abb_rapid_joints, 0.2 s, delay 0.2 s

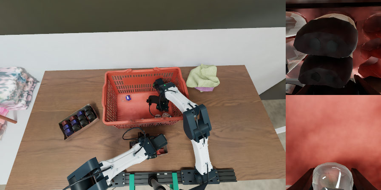R joints 22 134 106 -63 -2 -53, 410 -80 22, -3 2 -100, 97 -25 -3, 40. L joints -62 87 51 -52 0 -67, 123 36 59, 1 -2 -100, 11 -99 2, 41. Camera 46 59 916, 46 -2 -89, -3 -100 0
T_ROB_R: MoveAbsJ [22.4,133.8,106.1,-62.8,-1.5,-53.5], vmax, fine, tool0;
T_ROB_R: g_MoveTo 40.4;
T_ROB_L: MoveAbsJ [-61.6,87.4,51.2,-52.1,0.0,-66.9], vmax, fine, tool0;
T_ROB_L: g_MoveTo 40.5;

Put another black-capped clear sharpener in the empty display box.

T_ROB_R: MoveAbsJ [22.4,133.5,106.2,-62.6,-1.4,-53.5], vmax, fine, tool0;
T_ROB_R: g_MoveTo 35.4;
T_ROB_L: MoveAbsJ [-61.6,87.8,51.2,-52.1,-0.1,-66.8], vmax, fine, tool0;
T_ROB_L: g_MoveTo 34.5;
